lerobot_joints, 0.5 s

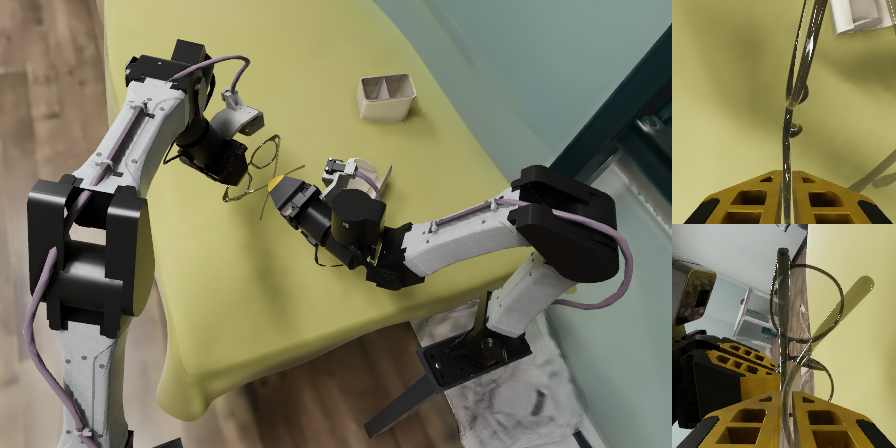R joints 50 94 34 49 28 68, 334 -28 158, 92 37 -16, 3 -46 -89, 4. L joints -27 123 115 -69 26 25, 382 31 146, -1 -48 -88, -82 -50 27, 3. Camera -106 176 780, 45 -36 -82, -37 -91 19
{"right_j1.pos": 50.0, "right_j2.pos": 93.7, "right_j3.pos": 34.1, "right_j4.pos": 49.2, "right_j5.pos": 28.1, "right_j6.pos": 68.4, "right_grip.pos": 4, "left_j1.pos": -27.5, "left_j2.pos": 122.8, "left_j3.pos": 115.2, "left_j4.pos": -68.9, "left_j5.pos": 25.7, "left_j6.pos": 25.2, "left_grip.pos": 3}

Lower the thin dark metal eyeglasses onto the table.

{"right_j1.pos": 50.6, "right_j2.pos": 91.0, "right_j3.pos": 35.3, "right_j4.pos": 42.4, "right_j5.pos": 28.9, "right_j6.pos": 70.4, "right_grip.pos": 46, "left_j1.pos": -27.8, "left_j2.pos": 123.0, "left_j3.pos": 115.3, "left_j4.pos": -68.8, "left_j5.pos": 25.7, "left_j6.pos": 24.9, "left_grip.pos": 0}
